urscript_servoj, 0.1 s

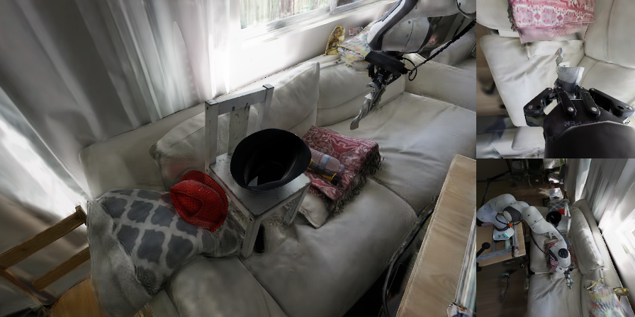R joints -34 61 -20 -76 27 144 35, 505 -592 315, 12 -15 -98, 98 -15 14, 26. Camera 273 534 843, 53 -50 -69, -73 -68 -7
servoj([-0.5925, 1.0653, -0.3565, -1.3259, 0.4798, 2.5157, 0.6071])
rq_move(177)

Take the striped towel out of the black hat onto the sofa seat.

servoj([-0.6191, 1.2069, -0.3435, -1.1973, 0.4907, 2.5678, 0.6347])
rq_move(255)
